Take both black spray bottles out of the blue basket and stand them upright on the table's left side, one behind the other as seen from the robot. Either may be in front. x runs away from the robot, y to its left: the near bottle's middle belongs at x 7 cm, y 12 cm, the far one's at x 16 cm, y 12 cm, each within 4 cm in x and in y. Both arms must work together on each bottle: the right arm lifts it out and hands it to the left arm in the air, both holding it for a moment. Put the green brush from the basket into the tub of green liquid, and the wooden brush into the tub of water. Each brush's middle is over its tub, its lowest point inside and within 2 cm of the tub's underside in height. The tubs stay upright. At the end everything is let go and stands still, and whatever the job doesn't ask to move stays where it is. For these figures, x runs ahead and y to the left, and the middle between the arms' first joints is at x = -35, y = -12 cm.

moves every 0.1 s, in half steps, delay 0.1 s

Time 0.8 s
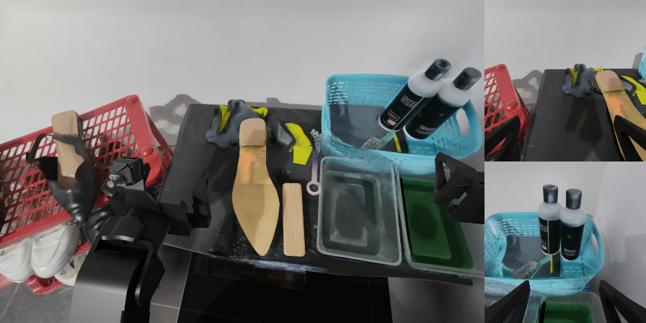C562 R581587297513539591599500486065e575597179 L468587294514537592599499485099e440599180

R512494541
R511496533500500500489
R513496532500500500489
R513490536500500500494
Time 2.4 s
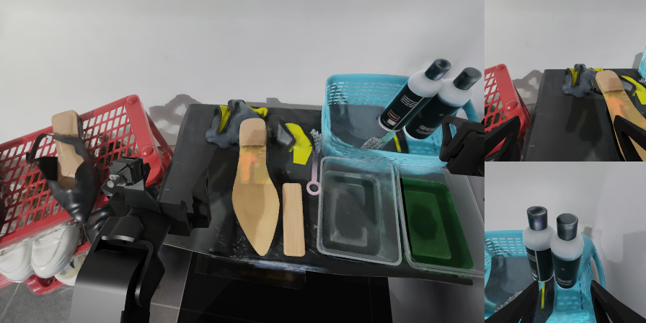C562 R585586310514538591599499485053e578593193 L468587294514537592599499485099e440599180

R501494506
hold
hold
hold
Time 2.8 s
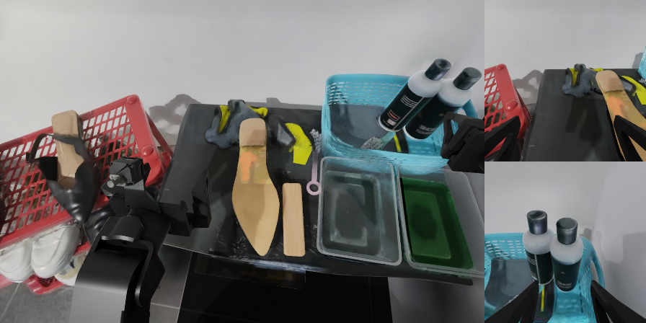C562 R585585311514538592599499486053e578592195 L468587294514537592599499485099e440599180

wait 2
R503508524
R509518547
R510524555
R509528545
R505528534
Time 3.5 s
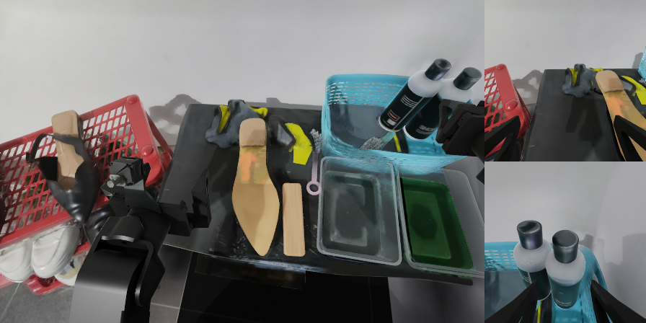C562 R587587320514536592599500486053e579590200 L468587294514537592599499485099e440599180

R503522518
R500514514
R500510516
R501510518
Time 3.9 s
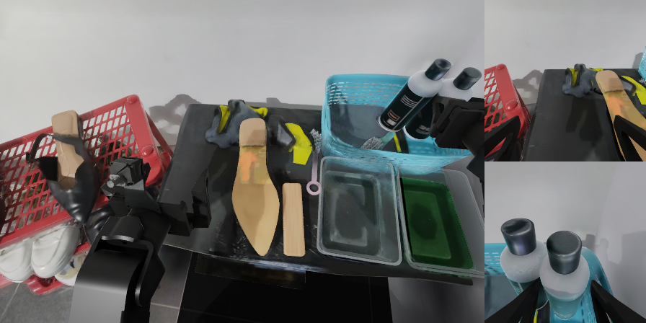C562 R588590324514537592599500485053e580588204 L468587294514537592599499485099e440599180

R502508516
R500510514
R500512514
R500510514
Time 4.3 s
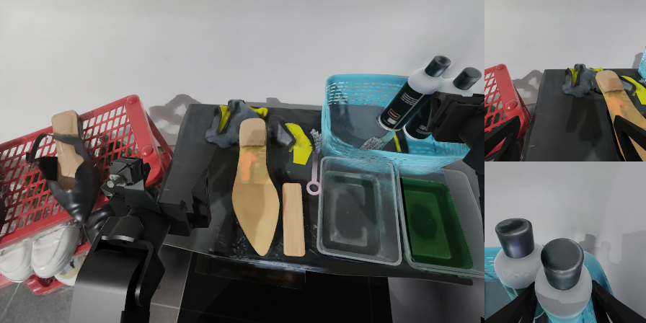C562 R589591327514537592599500485053e580587206 L468587294514537592599499485099e440599180

R499508510
R499506504498500500477
R496504501498500500477
R498502498500500500485
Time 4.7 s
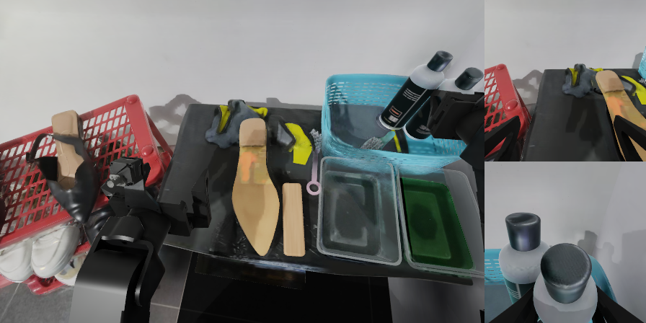C562 R589591328513538592599500485045e580586208 L468587294514537592599499485099e440599180

R496502499500500500485
R498504498498500500486
R496504499
R496502499
R496502499
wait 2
R501472496 L519496505502510500500
R503442493 L536492509502520498500
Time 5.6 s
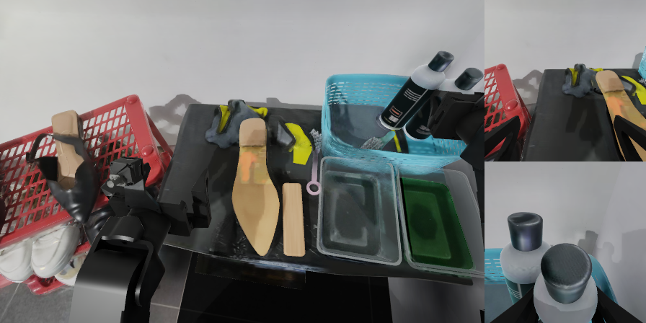C562 R589591327513542590599500486045e580586208 L470587293519536591598498481099e439599181

R505418495 L542492512502526498500
R504396485512500498490 L537488519504524501495
R502386473514502498490 L537490519504524501495
R503390465514502498490 L543494516502524500500
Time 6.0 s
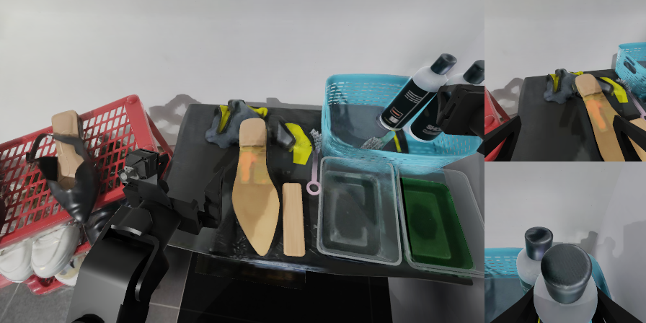C562 R588581324513543589599500486045e580586207 L478584295534533588594496466095e436598185

R490410457512496498490 L537496519502524500500
R479426451510494499490 L541494518502526500500
R476438449508494499490 L535496517502522502500
R454452464508484499490 L537496517502524500494
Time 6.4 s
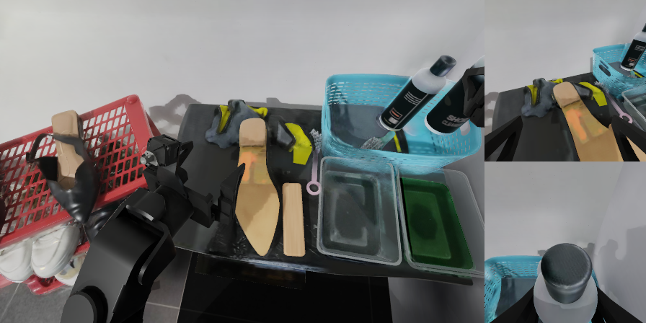C562 R582568316508541591600500491045e580587205 L488582298551530581585496448093e433596194

R436460477508476499490 L541496516502526500494
R433474481506478499490 L535498519502522502500
R431484486506478499490 L537496519502522500500
R424488491504474499490 L541498516500526500500
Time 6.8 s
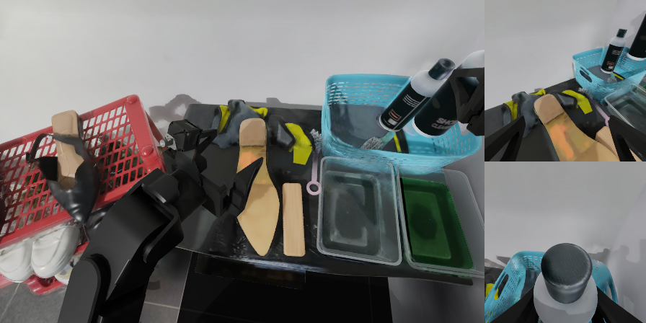C562 R570565314493540591600499507045e580588204 L497580299565527571574496433089e431594202

R428490492504474499490 L533498519500524502500
R428488494506476501490 L531496522502522502495
R424486495504474501490 L537498519502524500495
R422488495504474501490 L537500517500522500500
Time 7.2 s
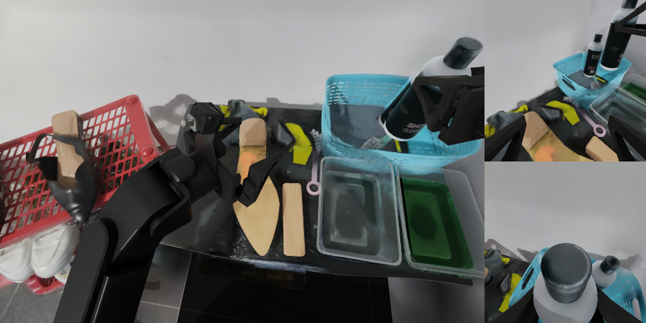C562 R556566313477540589597499525045e579588205 L506577302577525558561497421084e430590212

R425490497504476501490 L533500519500522502500
R423490499503474504490 L537498519500524500500
R428490502503476504490 L533500521500522502500
R458484506504488501490 L535498521502522500494
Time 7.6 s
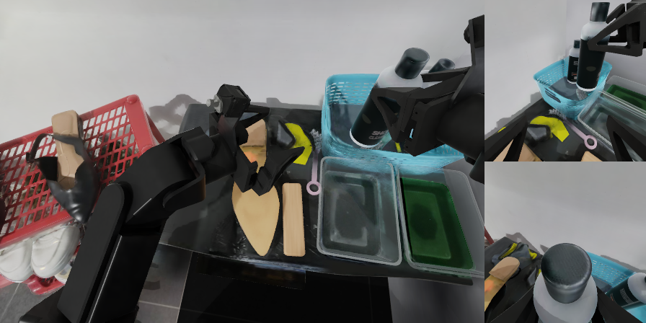C562 R543567312463540584592500540045e578587206 L515575303587522544546498411083e431586222

R485480508504496501490 L535500519500524500494
R497480507 L531502520498520502500
R497480507 L517504518498510502500
R497482505 L516504512498508500500
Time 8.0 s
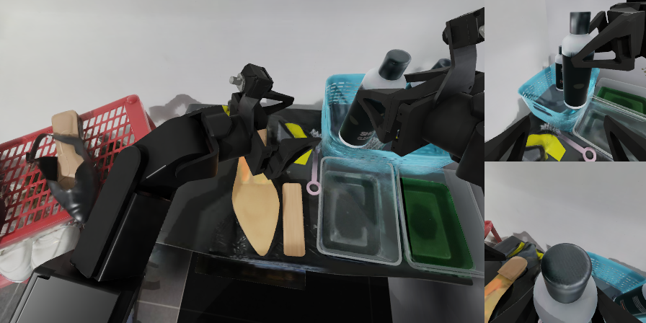C562 R542567312463541583591500541045e578587207 L520573306591522535536500407078e433581230

R497480505 L519504507500512498500
R497484505 L520498511500512498500
R496490503 L518494514500508500500
R498496500 L521496507498508500500
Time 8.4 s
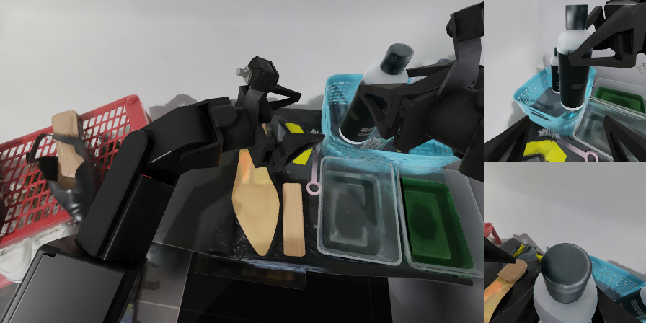C562 R542565313462539584591499541045e578587208 L522573307594521528528500404078e434578235

L523500503498508498500
L525496502500510498500
L521498503500508500500
L515498506
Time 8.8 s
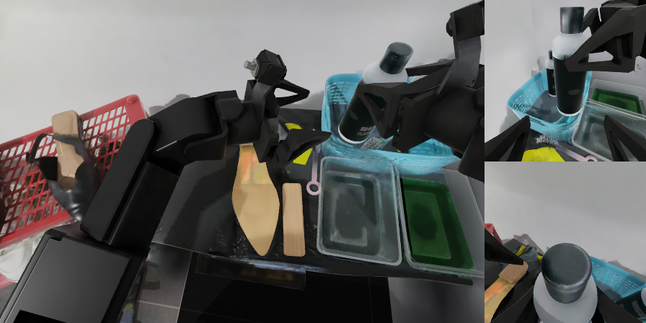C562 R542565313462539584591499541045e578587208 L525573308595521523524500403078e435576237

L510500503
L510502499
L510502499
L510502499
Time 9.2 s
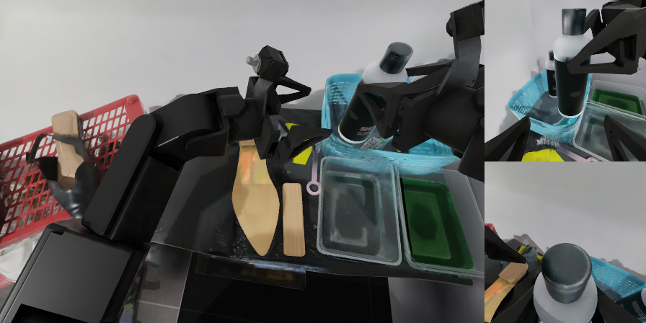C562 R542565313462539584591500541045e578587208 L525573308595521523523500403078e435576238

L510502499
L508500499
L504498501
hold
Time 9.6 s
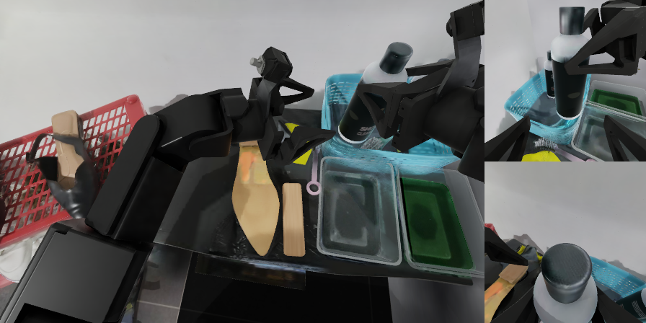C562 R542565313462539584591500541045e578587208 L526573308595521522523500403078e436576238

hold
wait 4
L529506504
L554510508
L566508507
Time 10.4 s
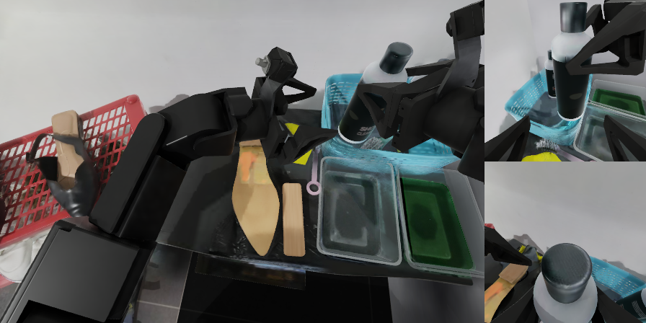C562 R542565313462539584591500541045e578587208 L533575308595521522522500403078e439575240

L539504504
L523508509
L520510509
L529506506
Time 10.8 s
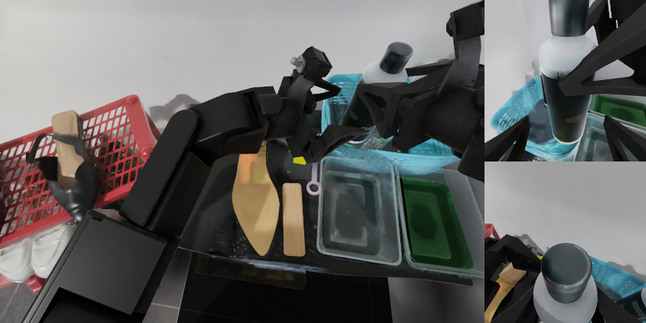C562 R542565313462539584591500541045e578587208 L539576310595521522522500403078e445574242

L527500504
L519502505
L513504506
L513506504
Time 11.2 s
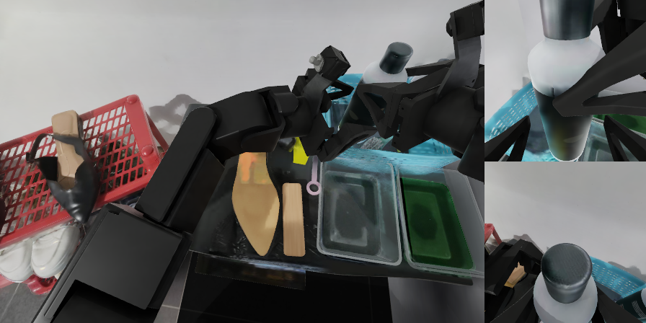C562 R542565313462539584591500541045e578587208 L543576310595521522522500402078e448574243

L515504504
L515500504
L510500503
L505500503500500498460
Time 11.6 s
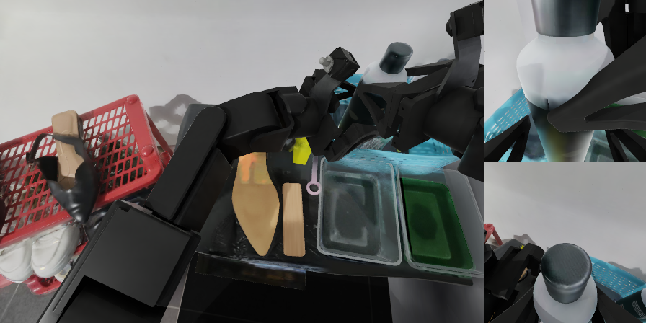C562 R542565313462539584591500541045e578587208 L546577310596520522522500402071e450573244

L498500502500500500460
L496502503500498502465
L498498502500500500483
L498498500500500500483
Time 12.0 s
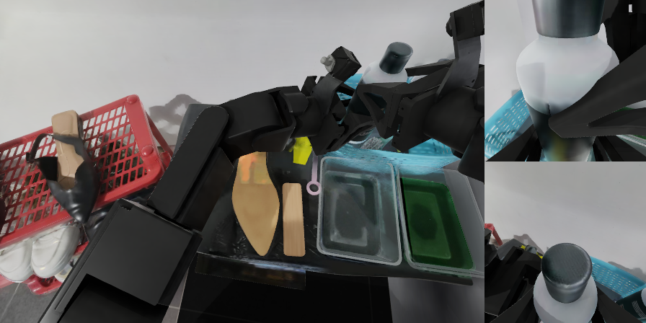C562 R542565313462539584591500541045e578587208 L546577311595520522522500403047e450573244

L498498502500498500484
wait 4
R500500500500500500522
R500500500500500500522
R500500500500500500517
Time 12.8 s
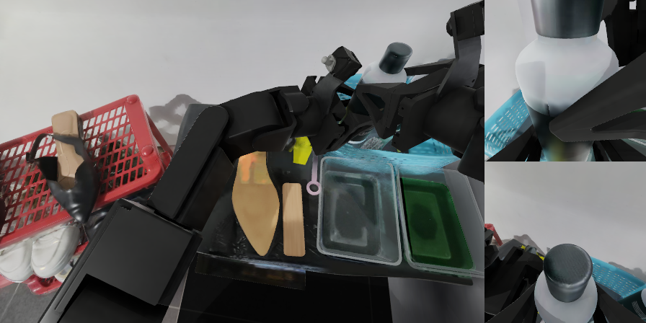C562 R542564313462539584591500541063e578587208 L545578311595522522523500403047e450573244

hold
hold
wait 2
R512490474
R525478450
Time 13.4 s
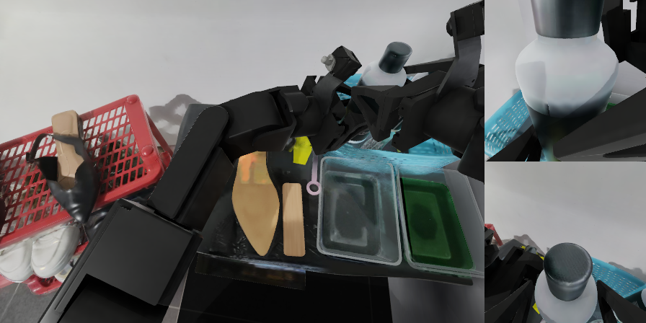C562 R541562311460539583590501543065e578587206 L545577311595521522523500403047e450573244

R537468438
R553504460502514498500 L469500498500492500490
R562530485500522498500 L439502499500484500490
R562546495496524499500 L417500496502480498490
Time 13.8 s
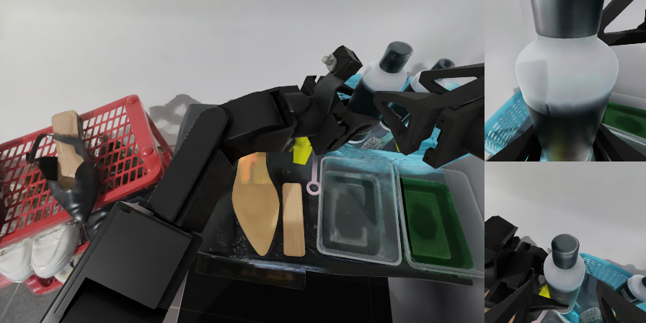C562 R547560305465536586593500537065e579589202 L543577310594521526526499404047e448575241

R544536496496516499500 L434502506502484500490
R541540506498516498508 L442492502502486498490
R551548517498522498508 L438486503502482498490
R557570520492526499500 L421484499504480497490
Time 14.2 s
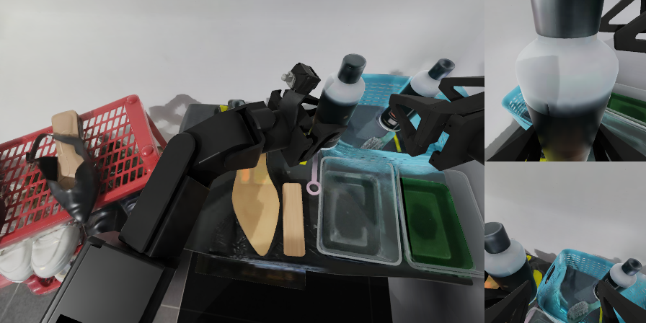C562 R557564308480534592597498522072e578591199 L529578310590521538539499408047e441581232

R540564510490516499500 L437500501502486500490
R534562511490514501500 L439502501502486500490
R545560520494520501500 L434496502502482500490
R554574523492526501500 L415490500504478499490
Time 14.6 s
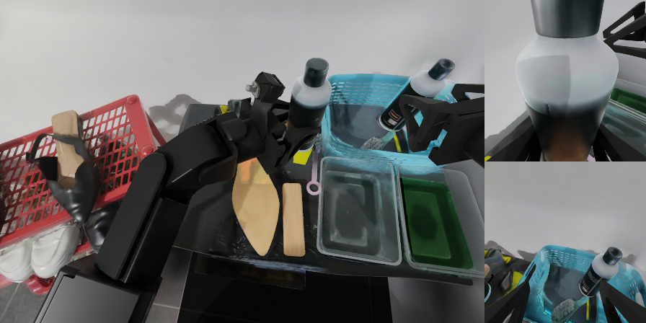C562 R563570311489535593599498512072e578591198 L520578310586520546547499412047e436585226

R532562512492516501500 L436498501502484502490
R528560510492514501508 L441502498500486502490
R543564516494520501508 L435498499500482500490
R552578521490524501505 L413492502504478499490
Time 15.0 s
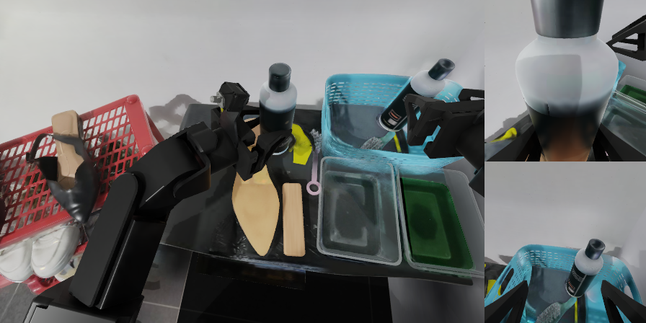C562 R570577315501534594600499499079e576592198 L508579310580521556558499418047e431587219

R534560511490516501500 L437500499502486502490
R513536504494506501500 L441504498500486502490
R506514499 L435502499500482500490
R508516499 L413500500502478502490
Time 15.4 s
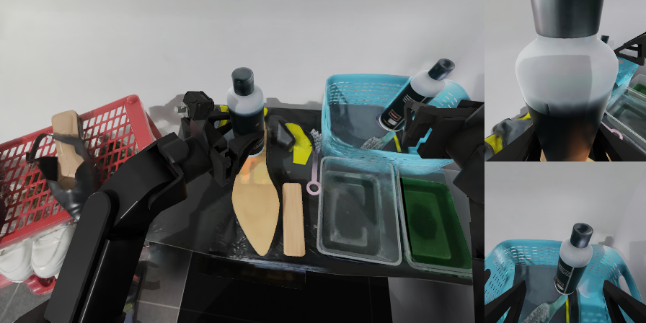C562 R574583317506536593600499493079e574592199 L496580310574520565566498425047e426589212

R508516499 L439504499503486504490
R508516499 L443510498503486504490
R506512497 L436512501502484500490
R504508499 L415512502502478502490
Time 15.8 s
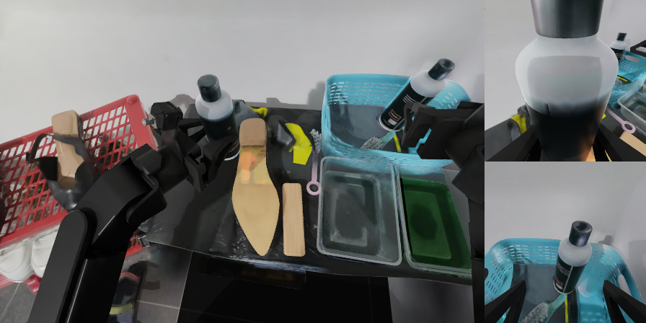C562 R574584317507537593600499493079e574592199 L486581309567519572574499432047e423590206

R502504500e512498500 L437516499499486504490
Re512498500 L449522497500490502490
R494500501 L445528500502488500490
L430540504498482502490
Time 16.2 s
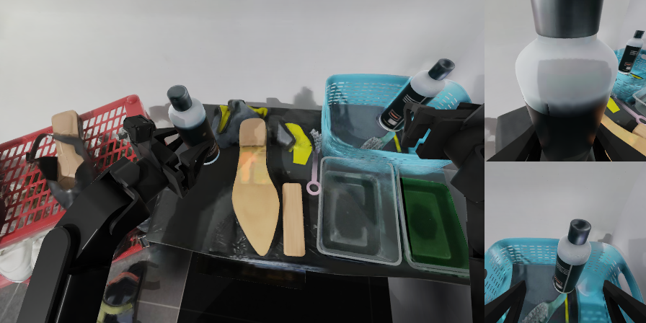C562 R574584317507537592600500492079e574592199 L476584309560517578579500439047e420590200

L441542500495486505490
L464548501494494503490
L474544504
L473544506497496505490
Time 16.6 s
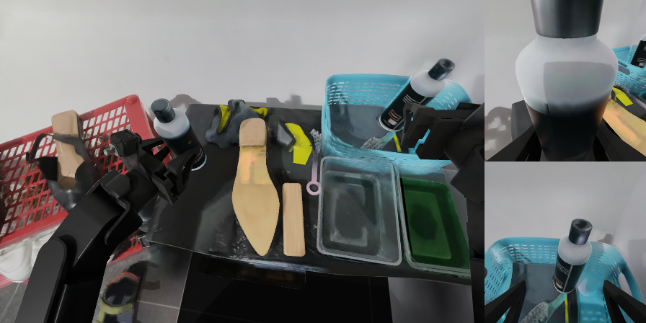C562 R574584317507538592600499492079e575592198 L470591309556518581582499443047e419591197

L475542506495496505490
L480536503
L482534501
L484532500
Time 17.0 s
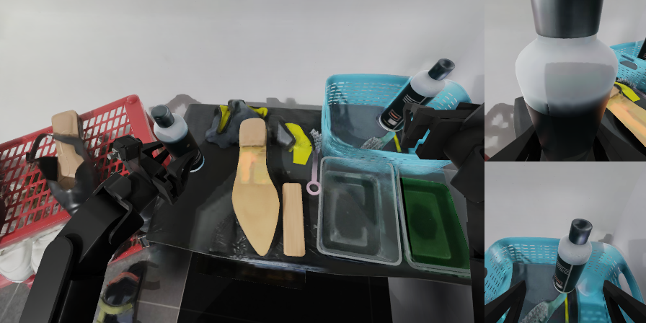C562 R574584317507538592600500492079e575592198 L468596309555518582583499445047e419590197

L482530501
L482530501
L484530500497498505490
L486526500
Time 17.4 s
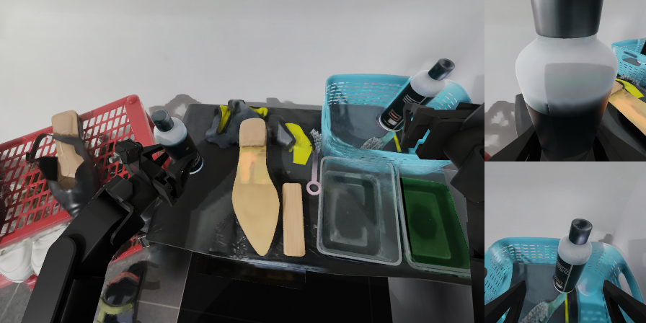C562 R574584317507538592600500492079e575592198 L466598310554519582584500445047e418590196

L490520499
L490514499
L490514499
L490514499
L492512499
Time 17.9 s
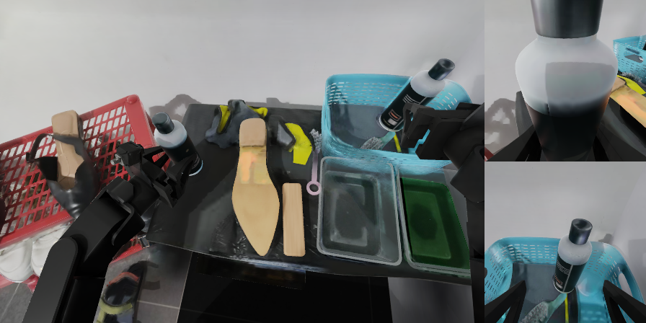C562 R574584317507538592600500492079e575592198 L466600310554520582584500445047e418590196

L496506499
hold
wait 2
L500508500
L500512500
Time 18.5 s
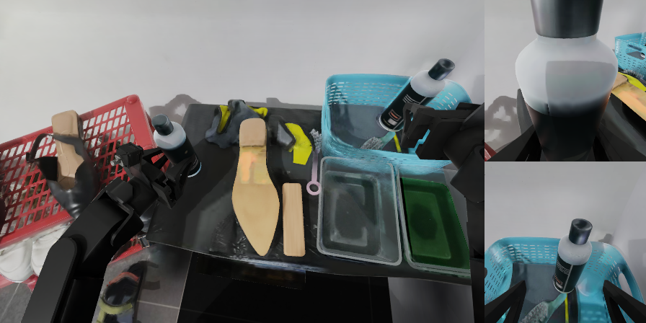C562 R574584317507538592600500492079e575592198 L465600309554520582584500445047e418590196

L500516500
L500516500
L500516500
L502516500
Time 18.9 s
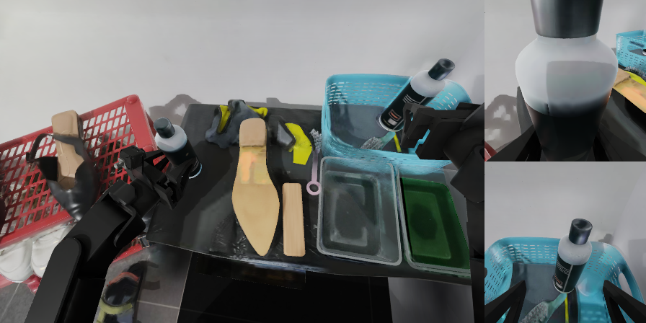C562 R574584317507538592600500492079e575592198 L465603310553521582584500446047e418590196

L502514500
L504516499
L504514499
L504520499
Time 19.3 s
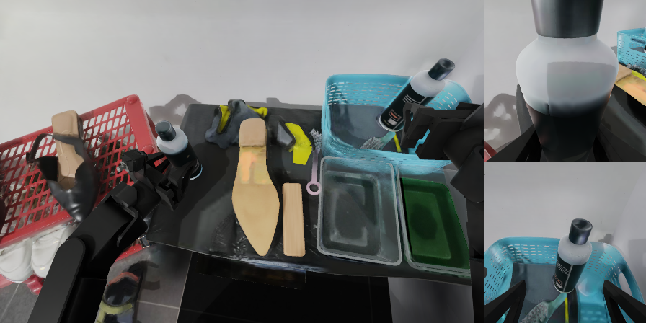C562 R574584317507538592600500492079e575592198 L465605310553519582584501445046e418590196

L504526499
L504528499
L500500500500500500490
hold
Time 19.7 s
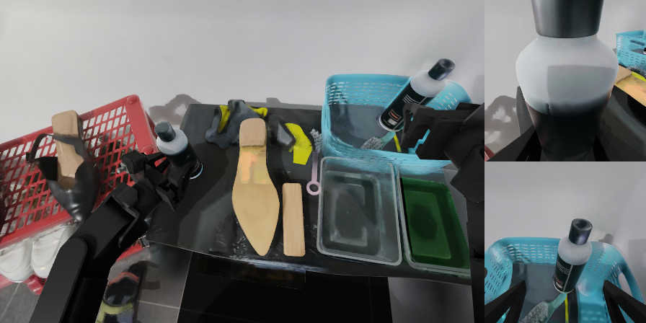C562 R574584317507538592600500492079e575592198 L465605310554517583584501445046e418590197

hold
hold
R504506514 L500502500500500500536
R508512527 L500500500500500500536
R511514537 L500500500500500500528
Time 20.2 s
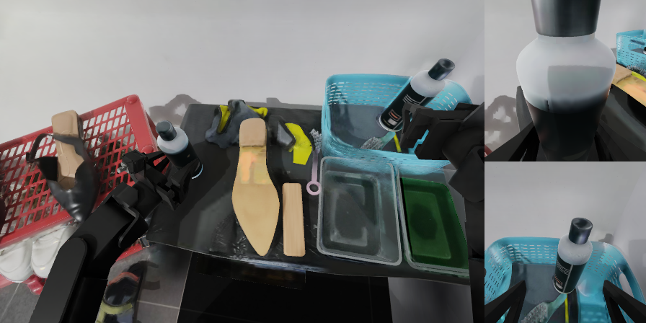C562 R574587318507538592600500492079e575591200 L465605310554518582584501445073e417590196

R512504543 L500500500500500500508
R512500539 L484492476
R509506533 L469486452
R508504527 L462482445
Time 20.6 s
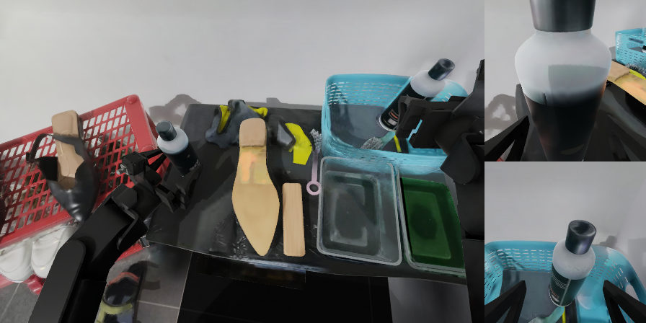C562 R576589325507538592600500492079e576588205 L462605304554520582584501445080e415590192

R508504527 L467460456
R508500529 L479438469
R508500529 L482430474508500499500
R507498523 L488442484506500499500
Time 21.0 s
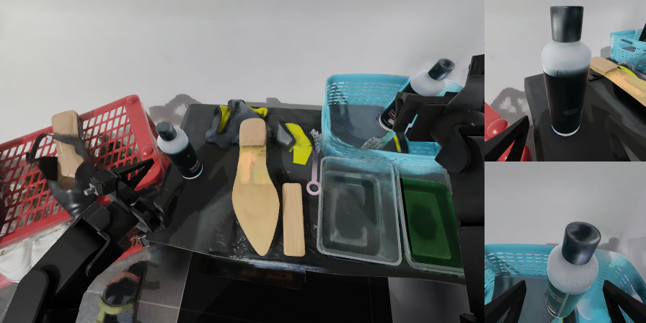C562 R577591329507538592600500492079e577587208 L457597298554520582584501445080e411588185

R505498520 L497454490
R504496516 L499456496
R504494514 L497462496
R504490514 L496468499
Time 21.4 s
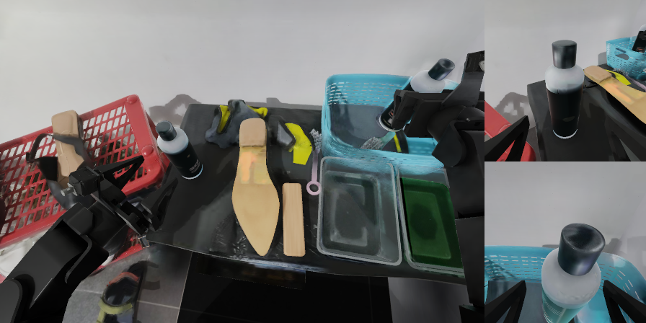C562 R578593331507539592600500492079e577585210 L457591297554519582583501445080e410588184

R504490514 L498474498
R504488514 L498474498
R504490512 L497474496
R504490512 L496472499
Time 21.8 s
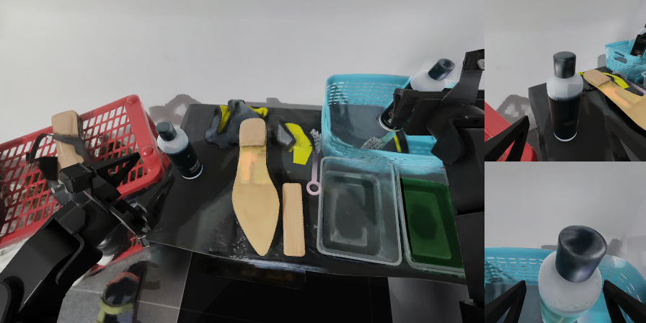C562 R578593332507539592600500492079e577585211 L457589296554519582583501445080e409587184

R501488510 L498480498
R501486508502500500460 L498486498
R501486506502500500460 L498490498
R501486506502500500465 L498490498
